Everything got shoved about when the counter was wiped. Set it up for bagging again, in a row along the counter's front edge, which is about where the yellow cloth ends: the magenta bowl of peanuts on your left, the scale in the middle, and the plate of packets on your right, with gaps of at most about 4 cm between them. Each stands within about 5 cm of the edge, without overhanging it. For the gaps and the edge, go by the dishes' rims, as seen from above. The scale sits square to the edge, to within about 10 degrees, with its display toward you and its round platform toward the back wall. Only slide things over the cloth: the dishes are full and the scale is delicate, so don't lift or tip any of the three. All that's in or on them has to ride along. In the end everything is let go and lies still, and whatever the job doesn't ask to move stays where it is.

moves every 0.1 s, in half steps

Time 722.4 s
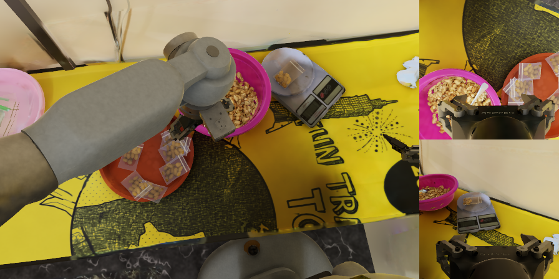C573 R603678313457556570583495555102e643642171 L490685311500600504414502450102e432574249

L366494525492472493500
L368504525492470493500
L367512529492468493500
L368522525489470494500
L365526527489470494500
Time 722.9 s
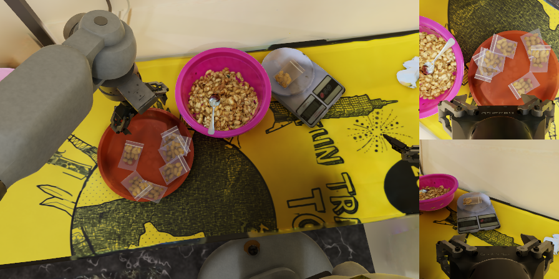C573 R603678313457556570583495555102e643642171 L461687316506600497427503432102e424577241

L368534525491472495500
L366542525492474497500
L384550521492480499500
L400552518494484500500
L432542512498492499500
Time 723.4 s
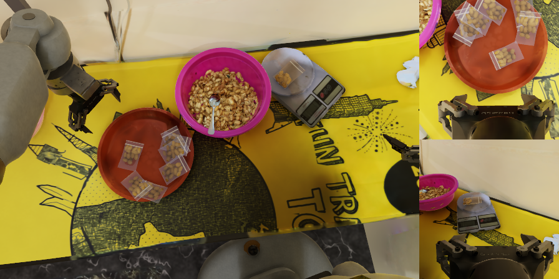C573 R603678313457556570583495555102e643642171 L431699322511599491441500419102e426587245

L453532507e512512515
L482514504e509500512
L493504502
hold
hold
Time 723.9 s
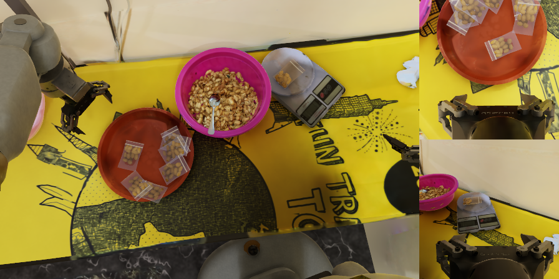C573 R603678313457556570583495555102e643642171 L427702322511599492442500419102e428589247

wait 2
L504518499
L504538499
L506558496
L505566493
L513548488
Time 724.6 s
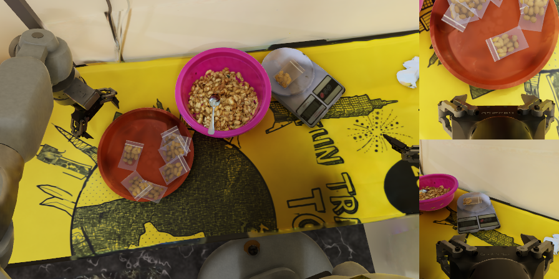C573 R603678313457556570583495555102e643642171 L429713322511599492441500419102e429594249

L517526483e501492503
L523508483e498478499
L519502481
L523500483
L522502480
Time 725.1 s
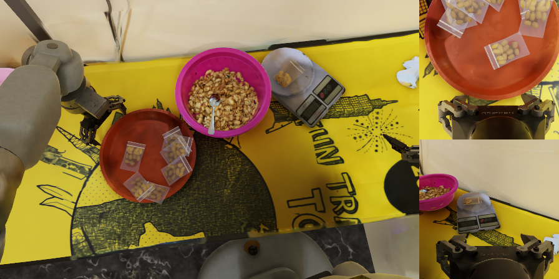C573 R603678313457556570583495555102e643642171 L433715318511599492442500419102e428591248

L530502475
L537500467498498499500
L547500457499496497500e489470483
L552500450499494497500e488468481
L550502441497490497500
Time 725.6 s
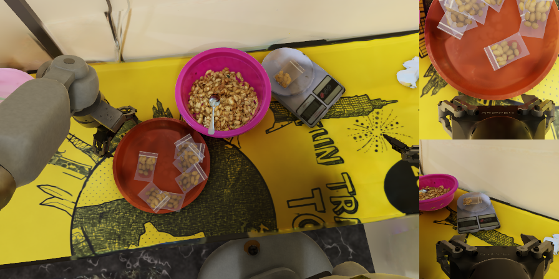C573 R603678313457556570583495555102e643642171 L443715310512599492446500416102e425586243

L553502440497486497500
L552500442497482497500
L554500443498482495500
L552500444498480495500
L554500445498476495500
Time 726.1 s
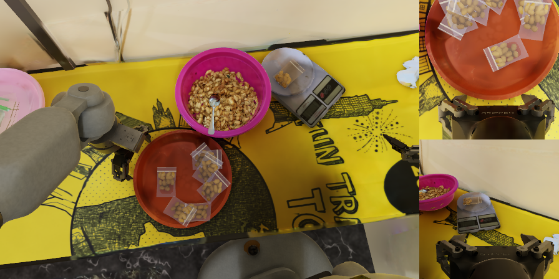C573 R603678313457556570583495555102e643642171 L454715296516598493463500407102e420583235

L557500448498476495500
L559500449498476495500
L561498454499474496500
L563496454499474496500
L566496458499476497500
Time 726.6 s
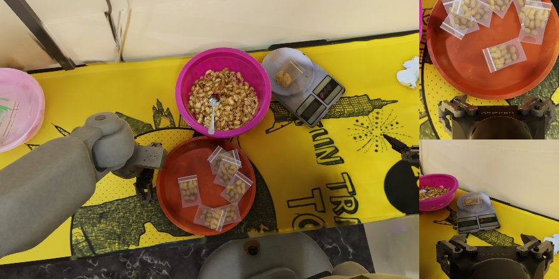C573 R603678313457556570583495555102e643642171 L467715285520598497487500401102e416584228

L567498460501476498500
L570500465501478498500
L571500466499480497500e505502510
L574498475499486497500e512498526
L570498482500488500500
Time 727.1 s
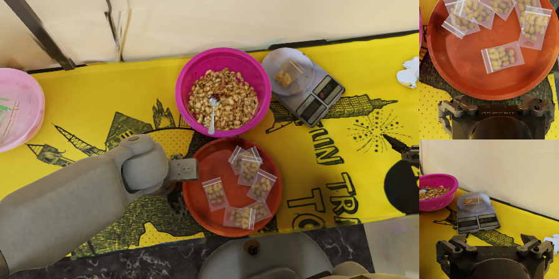C573 R603678313457556570583495555102e643642171 L484715279520598501507500400102e417585230

L570500489500492500500
L575500493498496499500e527500550
L575498499499498497500e534490559
L567498503
L564500504501500498500
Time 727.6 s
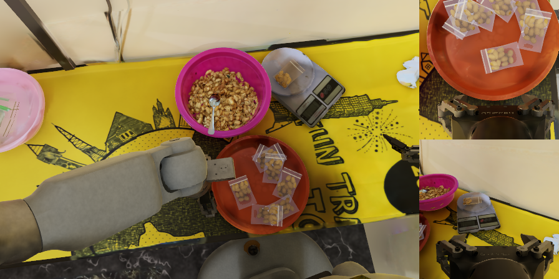C573 R603678313457556570583495555102e643642171 L502715279521598502511500401102e424586241

L571500504
L571500504499500496500e541490553
L571500504500500494500e545482554
L561500509502500494500
L563500507503500492500
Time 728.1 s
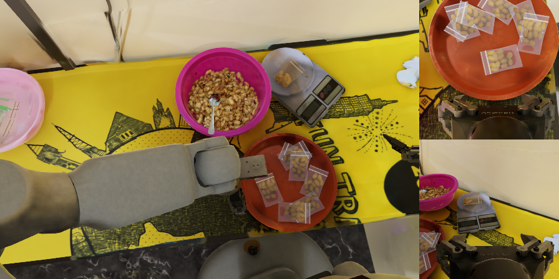C573 R603678313457556570583495555102e643642171 L519715281526596503511500401102e433587252

L567500509501500492500e541498540
L567500509501500492500e548488545
L563500514502502494500
L563500514502500494500
L567500515501500492500
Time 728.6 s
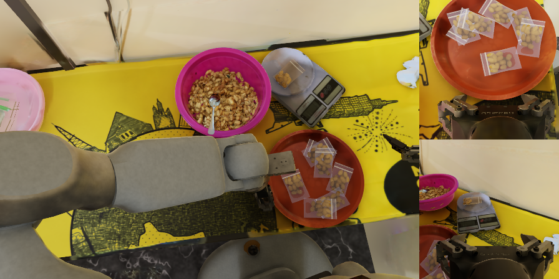C573 R603678313457556570583495555102e643642171 L537715283533594503511500401102e443589261

L566500517501500492500e556488539
L567500520e567476545
L560500521503502499500
L560502521
L565500521501498498500e563494531
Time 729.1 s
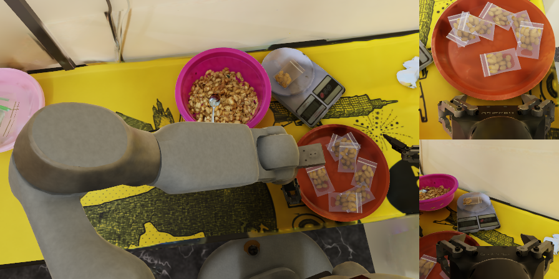C573 R603678313457556570583495555102e643642171 L554715287537593503511499401102e456588270

L555500517e562482528
L540500518
L517502512
L506500506
hold
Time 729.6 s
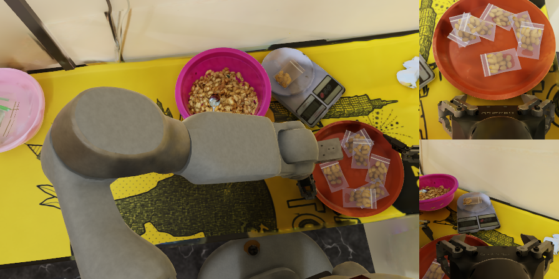C573 R603678313457556570583495555102e643642171 L561715289537593504511500401102e464586273

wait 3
L482494498
L463488496
L431474492
L409464487e437438463
L385452485e424422445
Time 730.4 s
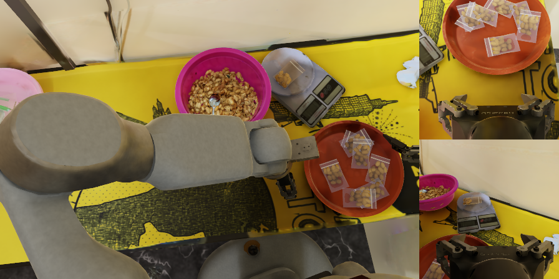C573 R603678313457556570583495555102e643642171 L549711289537593504512500401102e455580269

L376446479
L371446480499502502500
L373448481
L370450484499502502500
L369454486501502504500
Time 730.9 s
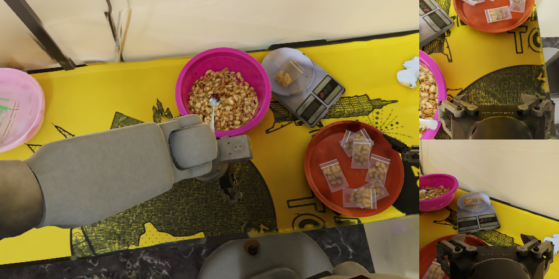C573 R603678313457556570583495555102e643642171 L512696286535593504510500401102e434561245

L369456486
L367458485499502504500
L364462488501502504500
L362464496502502505500e451496398
L360468493e454508401
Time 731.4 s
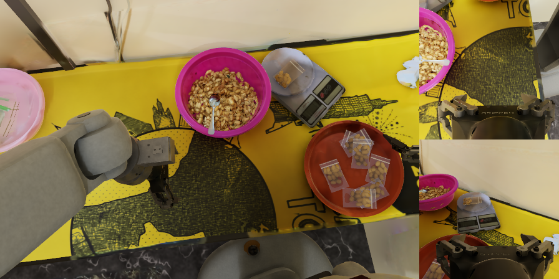C573 R603678313457556570583495555102e643642171 L478686282532595503507501400102e422554221

L362470496501500504500
L358474499502502507500
L358476499502502507500
L355478495500500506500e477524439
L356480498502500507500e478530448
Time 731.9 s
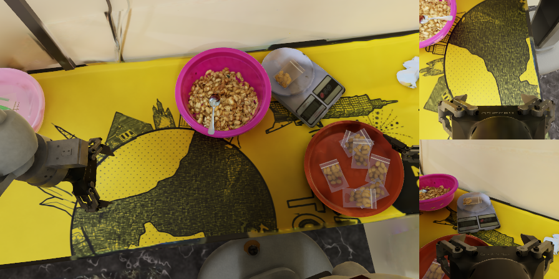C573 R603678313457556570583495555102e643642171 L442680280527596502504501400102e416556205

L372484501502500505500
L387488500502502505500
L416494498
L442496496
L473496497
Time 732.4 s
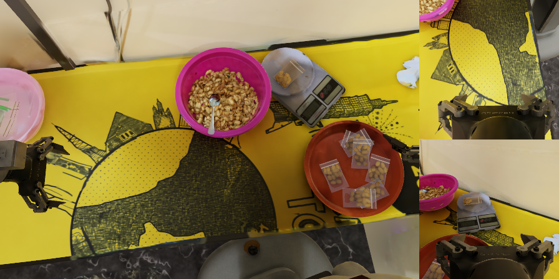C573 R603678313457556570583495555102e643642171 L421678280525597504503503400102e414559200

L491500497
hold
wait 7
R484502509501498503500
R469506516502498507500
R439510534504494512500
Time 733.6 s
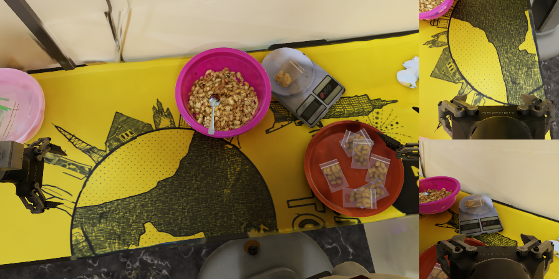C573 R600678315455555570583497555102e643644173 L421678280525597503503503400102e414559200

R420512546505492517500e528532559
R403514557504488518500e535540580
R397520557502484518500
R395518563502482520500
R396516565500482519500
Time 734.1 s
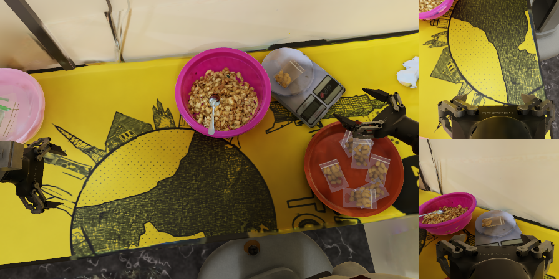C573 R574683330438544565575509565102e646657196 L421678280525597503503503400102e414559200

R398516568497480516500e510544629
R396514567493478514500e511534637
R401516569490474511500
R399514568490470511500
R403512572485466507500
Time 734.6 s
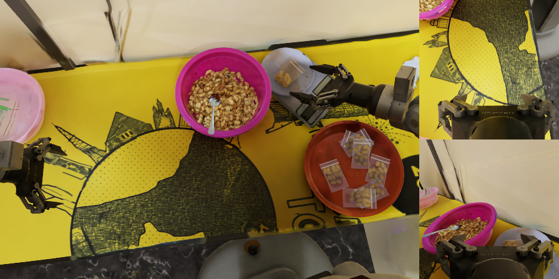C573 R547686345419539544555524580102e645664231 L421678280525597503503503400102e414559200

R403512570480460503500
R424504564479452493500e491444711
R443504554479448480500e485410717
R480504539492448463500
R498502523503448455500
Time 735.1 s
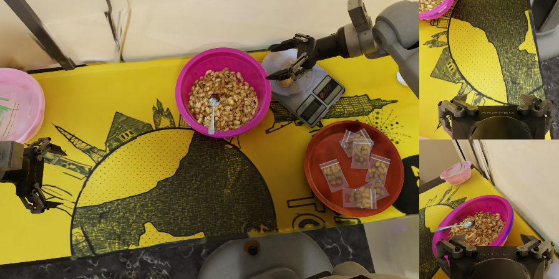C573 R532688354418557498520531593102e640650278 L421678280525597503503503400102e414559200

R514498514515452450500
R516494508524456449500
R516498503530456451500
R512498502532456452500e476406568
R506502500532456452500e467406563
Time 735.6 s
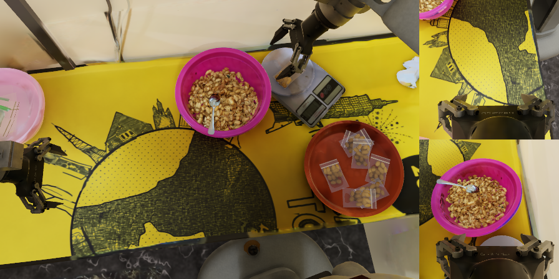C573 R536689355450586489493509599102e634629299 L421678280525597503503503400102e414559200

R507506505532454452500
R501510504532454452500
R495512507532456452500
R492514506523464464500e444438533
R492518504515474476500e455444524
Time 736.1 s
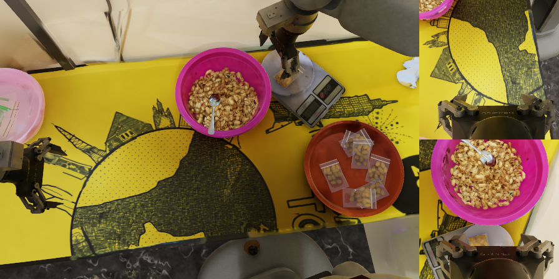C573 R537692357493600504454493589102e620612310 L421678280525597503503503400102e414559200

R505510510509488486500
R501502504502496494500
R501498504
hold
hold
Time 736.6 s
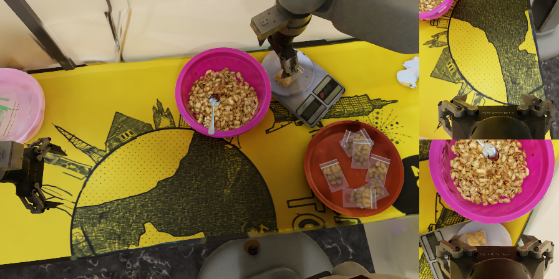C573 R537693358497600506451493587102e617609312 L421678280525597503503503400102e414559200

hold
R498520499
R496540501
R492556493
R489556490e485510501
R482536485e483496505
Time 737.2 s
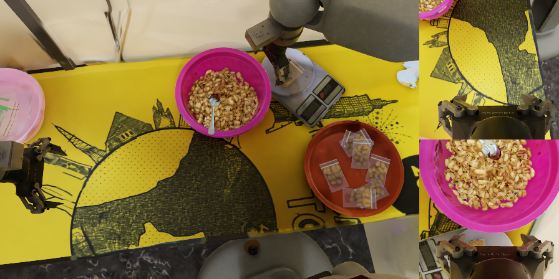C573 R535703357497600506451493587102e614611312 L421678280525597503503503400102e414559200

R481514487
R475498493502496501500
R474500495500490500500
R467500491498484499500
R462500487498482499500e465480509
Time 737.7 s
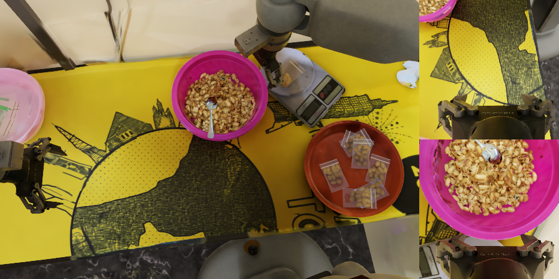C573 R528703355497600505444494583102e608610313 L421678280525597503503503400102e414559200

R450500478496476499500e452476509
R445500474497468497500
R438500465493468495500
R439502462492468497500
R443502458491472501500
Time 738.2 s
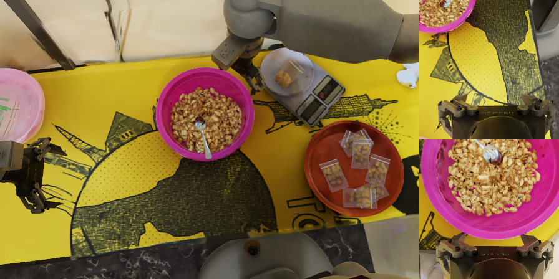C573 R514703348498600500424498565103e595607314 L421678280525597503503503400102e414559200

R448502454491474501500e456488499
R450502448492476504500e462486499
R452500449492478504500
R459500443492482506500
R458502438490484505500
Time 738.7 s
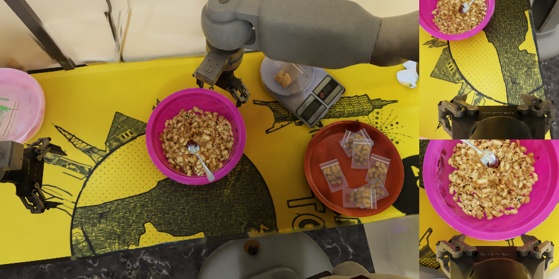C573 R503703336495600492413500549103e588606313 L421678280525597503503503400102e414559200

R463504432490488505500
R466504429490492505500
R471504426492496504500e492494499
R474504425493498502500e492492499
R477500428
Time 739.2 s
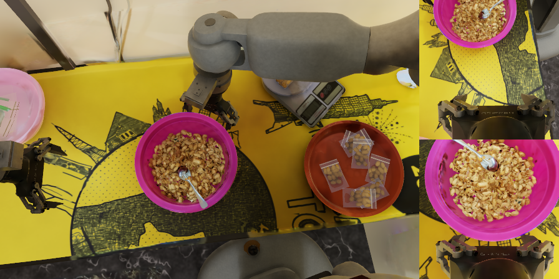C573 R496703319493599486411500546103e585606313 L421678280525597503503503400102e414559200

R477500428
R480500436
R486502444
R492504468
R496504482
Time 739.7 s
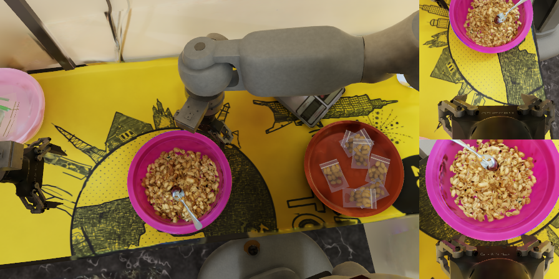C573 R492703309493599486411500545103e583607312 L421678280525597503503503400102e414559200

R499504491
R498502493
R500502494
R500502494
R500502494
R499502496
hold
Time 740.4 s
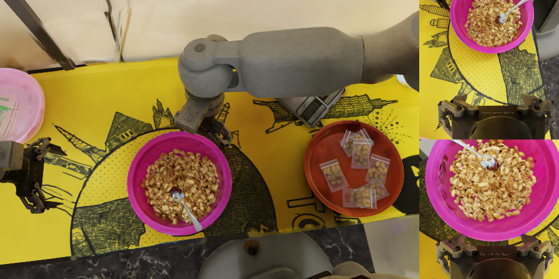C573 R492703308493599485411500545103e583607312 L421678280525597503503503400102e414559200

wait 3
R510494514
R519486530
R548474555501502503500
R569464573
R594466582506506502479
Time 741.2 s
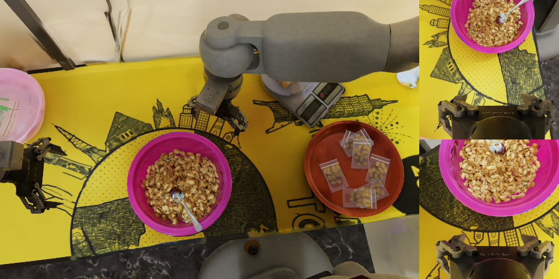C573 R503699317492599485411500545100e594604314 L421678280525597503503503400102e414559200

R603470581506506502479e599458508
R609476581507506505464e606460499
R613480582509508505475
R616488579509510505464
R614490579509510505475
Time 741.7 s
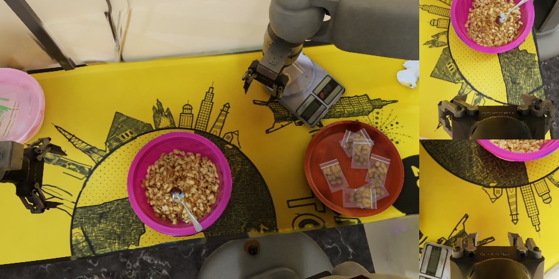C573 R527695334487599490414494550057e617597313 L421678280525597503503503400102e414559200

R615496577509508505464
R615498577509508505475
R617504577509510505464
R618506580509510505475
R619514578508510503487
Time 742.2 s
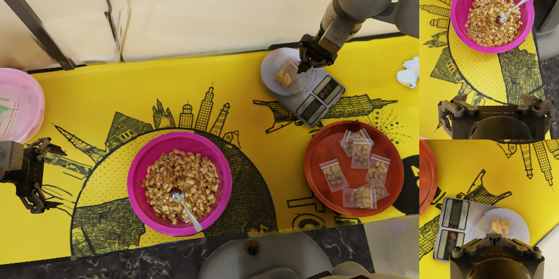C573 R558696354481598499418485555000e639596305 L421678280525597503503503400102e414559200

R619522576506508502500
R606530567502506501500e533526478
R595536561e521532484
R564532542
R544526531
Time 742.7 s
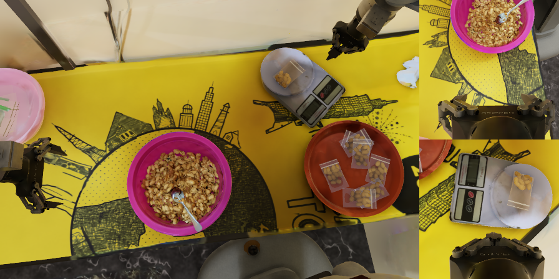C573 R579704367481598500419484557000e645601301 L421678280525597503503503400102e414559200

R521512518
R510504508
R503498503
R503498503
R505498504
R505498504
R503498503
R503498503
R501498503
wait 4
R500520500
R501538498
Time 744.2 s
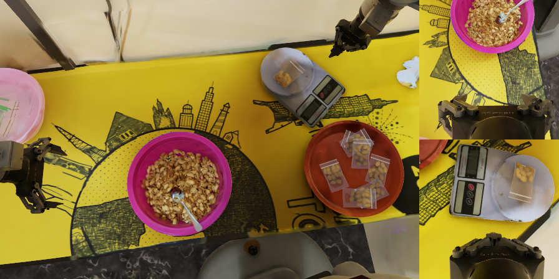C573 R581705370481598502420483557000e645602301 L421678280525597503503503400102e414559200

R495550483
R488546479
R483528477
R480514474
R481504474500502500500
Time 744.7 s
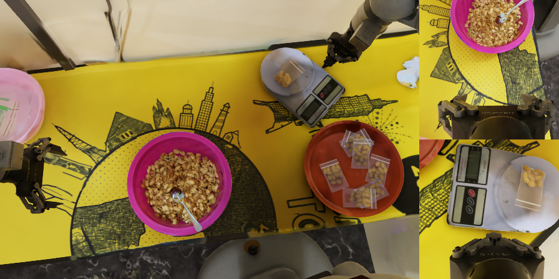C573 R578713366481598501420484557000e644604302 L421678280525597503503503400102e414559200

R487504472498504499500
R483504464496506501500
R477504458494508500500
R471504451494508500500
R466502447494508500500e507518492
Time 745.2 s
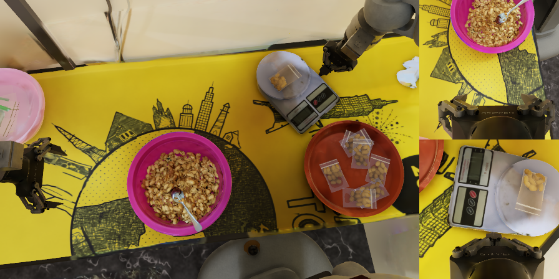C573 R574713359482598501425486565000e646605300 L421678280525597503503503400102e414559200

R462502444493510502500e505520493
R460504445493510502500
R459502449493510502500
R456500450493510502500
R452500451493508502500
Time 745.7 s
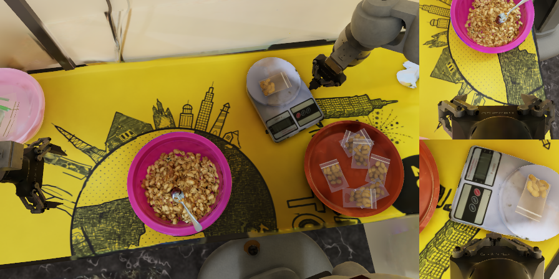C573 R567713349482598499432488573000e647607300 L421678280525597503503503400102e414559200

R450502455493508502500
R448502456492510504500
R448502456492510504500
R446500460494510504500
R446500462494510504500e484526503
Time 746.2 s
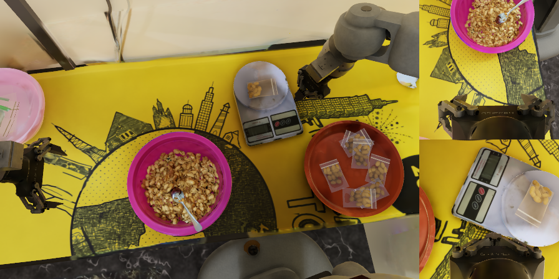C573 R555713340480598496442491581000e643610301 L421678280525597503503503400102e414559200

R452500468494508504500e485528501
R455502471494506504500
R473500482
R485500488
R494500494
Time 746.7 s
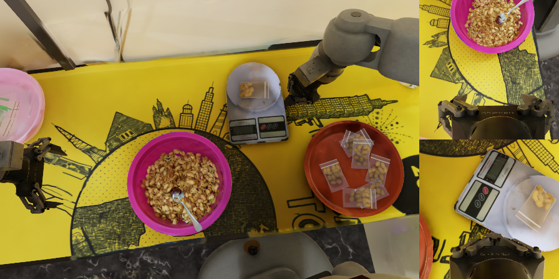C573 R549713336478597495445492583000e641613301 L421678280525597503503503400102e414559200

R494500494
R494500494
R496502494
R498502495
hold
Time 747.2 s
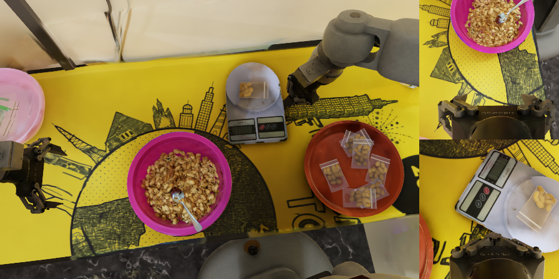C573 R549713336477597494445492583000e641613301 L421678280525597503503503400102e414559200

hold
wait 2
R506486502
R513470507
R506442525507486498514
R494426542513474494513
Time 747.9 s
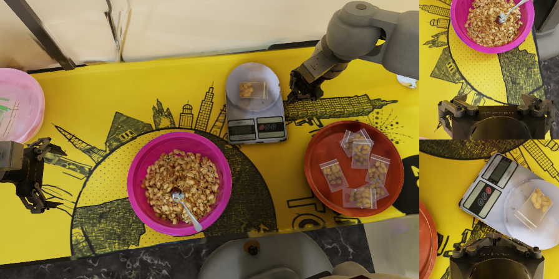C573 R550708336478597494441492581001e642611301 L421678280525597503503503400102e414559200

R470430560518456491536
R458442572521442488528
R450464582522434485540
R446478587523430483531
R447500583519434481540
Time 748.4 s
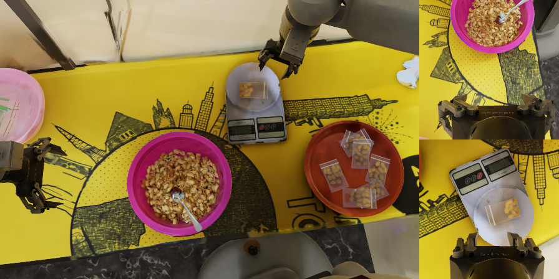C573 R536696354491600503405491529061e620603312 L421678280525597503503503400102e414559200

R449514584516436480533
R457530574510448484534
R464540566508462488521
R483540547505482493511
R494536528
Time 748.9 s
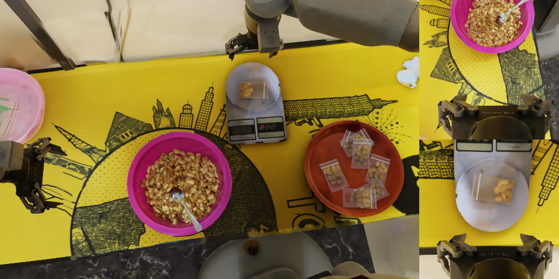C573 R526704368498600509400499492101e598604314 L421678280525597503503503400102e414559200

R504518518
R506506508
R506498506
R506498506
R506498506
R504498506
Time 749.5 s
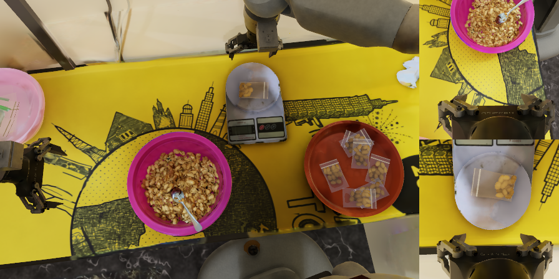C573 R526706369499600509400500493101e597605314 L421678280525597503503503400102e414559200

R503498503
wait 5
R503518499
R503538497
R503554486498502499500
R501558479496502499500
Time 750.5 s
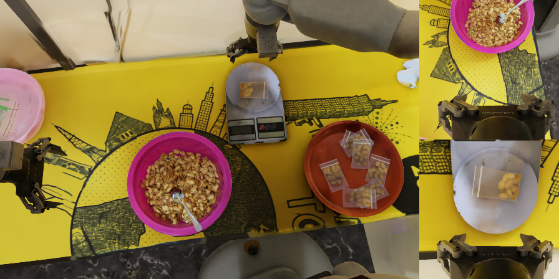C573 R527711370499600509400500494101e596608314 L421678280525597503503503400102e414559200

R499536474494502500500
R500516470492502499500
R499504472492500499500
R500502470492498499500
R501504466491498501500
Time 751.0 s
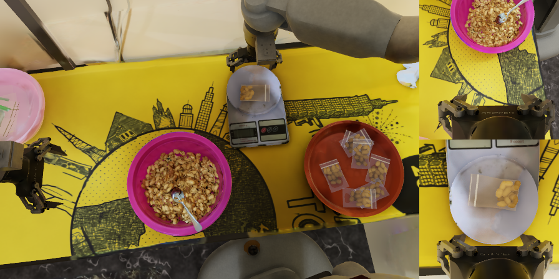C573 R527715363500600503400500495101e596610313 L421678280525597503503503400102e414559200

R503504463489498500500
R502502452485498499500
R499502442481496500500
R499504436481494500500
R500506434481494500500
